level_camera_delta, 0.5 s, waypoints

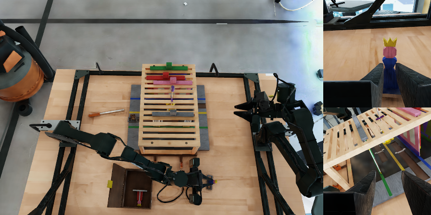R 310 833 363, -91 37 19, 32 31 90, 30. L 211 1010 100, 96 26 -4, -5 2 -100, 14. Camera 1047, 0 91 41, 100 0 0

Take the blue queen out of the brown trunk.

R500500500500500500500 L496504500501500501526
